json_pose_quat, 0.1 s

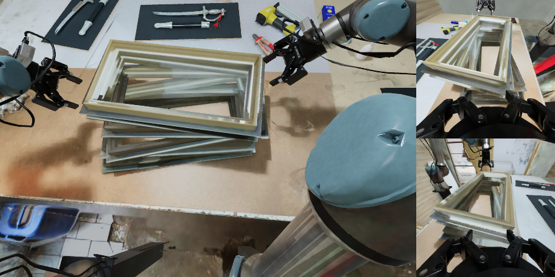R 649 -240 204, -12 72 -68, 99 16 -1, 88. L 551 349 205, 9 -56 -82, -99 -16 0, 88. Camera 199 -75 735, 38 3 -93, 4 -100 -2
{"right": {"position": [0.649, -0.240, 0.204], "rotation": [0.304, -0.597, -0.697, -0.256], "gripper": 0.088}, "left": {"position": [0.551, 0.349, 0.205], "rotation": [0.193, 0.726, -0.620, 0.225], "gripper": 0.088}}

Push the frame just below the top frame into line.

{"right": {"position": [0.592, -0.257, 0.187], "rotation": [0.253, -0.668, -0.650, -0.258]}, "left": {"position": [0.609, 0.363, 0.188], "rotation": [0.239, 0.659, -0.675, 0.231]}}
